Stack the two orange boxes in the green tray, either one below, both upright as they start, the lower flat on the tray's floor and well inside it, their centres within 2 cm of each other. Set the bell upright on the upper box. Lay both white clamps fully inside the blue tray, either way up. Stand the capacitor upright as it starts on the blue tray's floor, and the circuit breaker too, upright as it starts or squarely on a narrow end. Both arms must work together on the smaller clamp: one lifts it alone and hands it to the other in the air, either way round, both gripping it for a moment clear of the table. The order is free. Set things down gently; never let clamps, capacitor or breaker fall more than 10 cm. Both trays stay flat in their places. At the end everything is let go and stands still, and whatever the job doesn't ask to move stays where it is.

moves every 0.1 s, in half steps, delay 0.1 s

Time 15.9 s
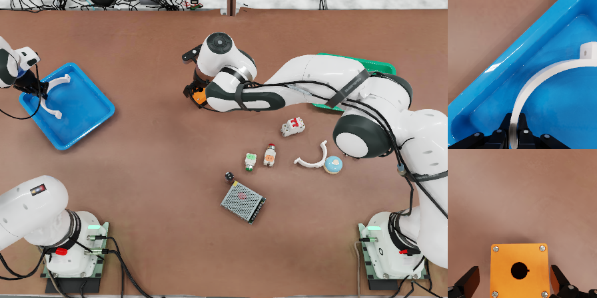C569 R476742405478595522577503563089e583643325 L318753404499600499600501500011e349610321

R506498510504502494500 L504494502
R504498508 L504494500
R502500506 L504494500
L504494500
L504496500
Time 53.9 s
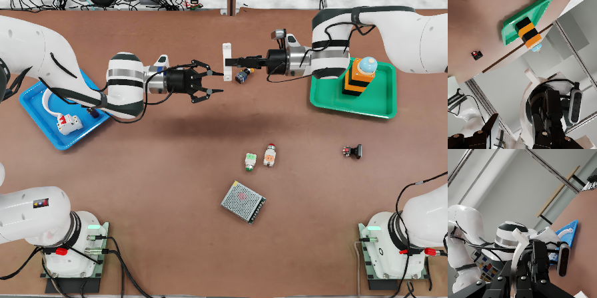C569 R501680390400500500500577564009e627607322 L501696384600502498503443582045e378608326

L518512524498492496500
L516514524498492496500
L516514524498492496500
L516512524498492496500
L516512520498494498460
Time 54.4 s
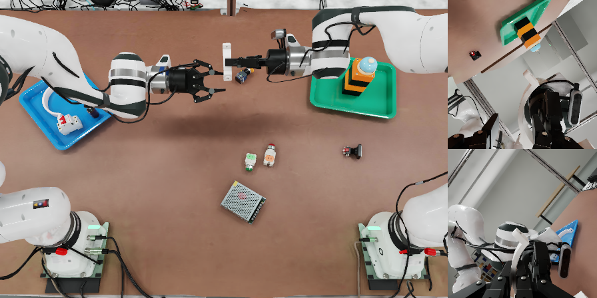C569 R501680390400500500500577564009e627607322 L502696385600501499501443582045e379608327

L514510512498496498460
L508504508498498500460
L502500504500500500472
L498500500500500502488
L496500496500500502492
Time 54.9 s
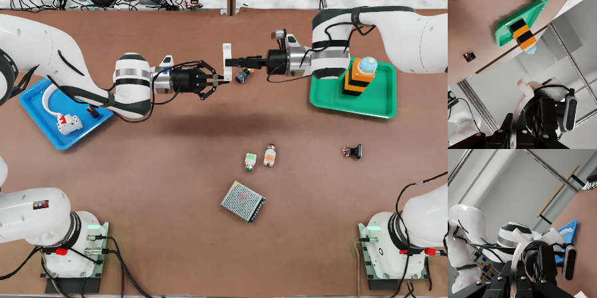C569 R501680390400500500500577563009e627607322 L504698387600499502498444583009e379611330

R498496500 L496500496500500502492
R498496500 L496500496500500502492
R498496500 L496500496
R498496500 L496500496
R498496500 L496500496
R498496500 L496500496
R498496500 L496500496
L496500496
L496500494
L498502494
L498502496
L500502496
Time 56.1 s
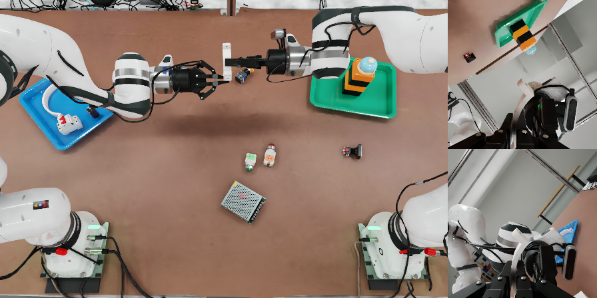C569 R501680390400500500500577564009e627606322 L504697387600500502498443582009e379610329

L500504496
L500504496
L500504498
R500500502502500500536 L500504498
R500500502502500500536 L500504498
R500500502502500500536 L500504498
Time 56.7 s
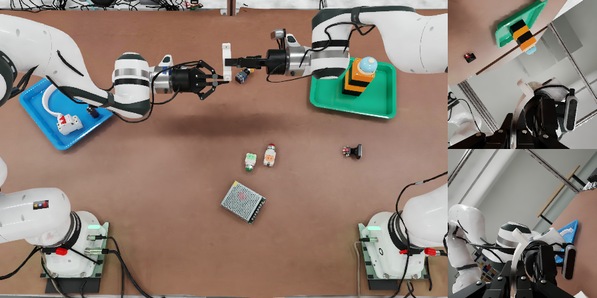C569 R501680390400500500500577564015e627606322 L504698387600500502499444582009e379610329

R502504500500500500525 L502496500
R514510496500498498513 L488488512
R528512494 L474486518
R564508494 L430486532
R600502494 L390482540
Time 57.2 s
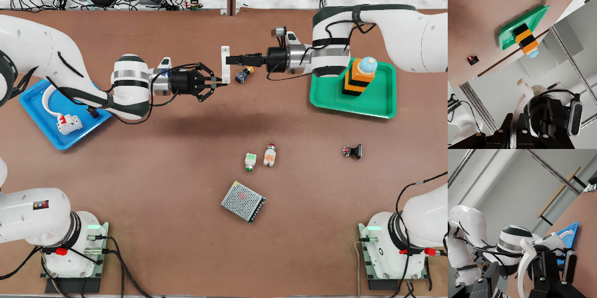C569 R501678391400500500499576565045e627606322 L503700386600502502499444583009e379610329

R626492492498500498540 L348482544504504504492
R638480488496500498540 L322484545508506510492
R614464482496500496540 L314486541514508526492
R584452476496500494531 L316486533518508538492
R548466474498500494519 L322486525520510548492
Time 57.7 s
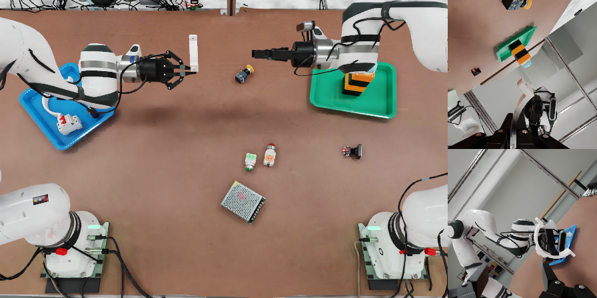C569 R522674394400497500498576565077e633602316 L473700399599510504503440580009e372606323

R522484472498498494507 L326486519522512554492
R512502474498498494500 L326498513522514558492
R510512480 L322514513520514560492
R508514486 L320542513520514560492
R508514488 L320566515520516558492
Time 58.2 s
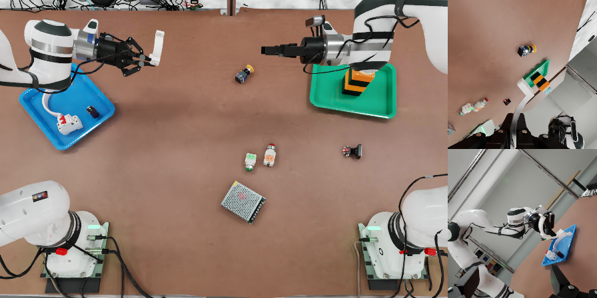C569 R525669391400499500499576565090e633598309 L439700405590544502530435570009e371597310

R508510490 L322586513518518558492
R506504494 L322596511516520556492
R504500496 L322600509516522556492
L322602507516526556492
R500496498 L322608501514528556492
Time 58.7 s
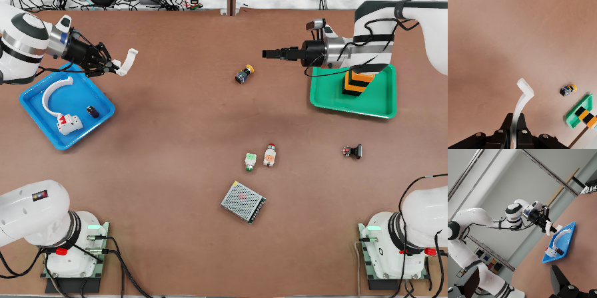C569 R526671390400500499500577564090e633598309 L404714407566575503559446560009e369596307

L322614495512530556492
L322618487510532554492
L322618483508534554492
L322618479504536556492
L324616477502536556492
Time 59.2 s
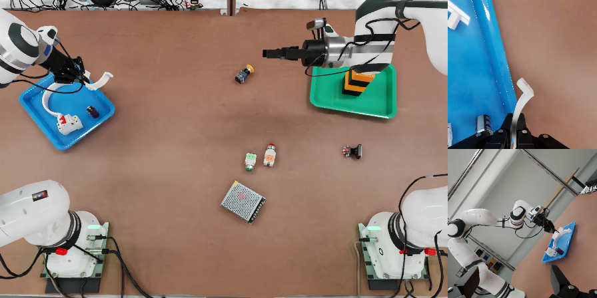C569 R526670390400500499500577564090e633597308 L372730406537593503581466548009e366598310

L342612476500534550492
L360606476498530546492
L402588482496522534492
L438570486496516522492
L472548492496512512492
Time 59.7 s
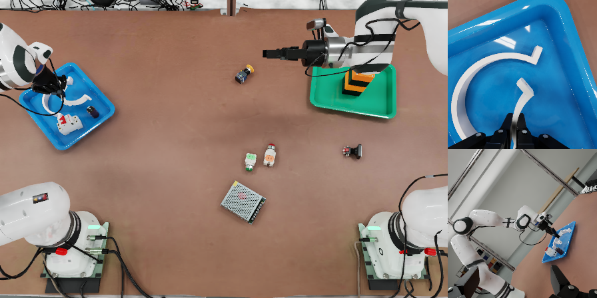C569 R526671390400500499500577564090e633597308 L341746402505600502594494533009e362602317

L488532494496508508492
L492524494494506506492
L494520494494506504492
L494520494494506504492
L492520492494506504492
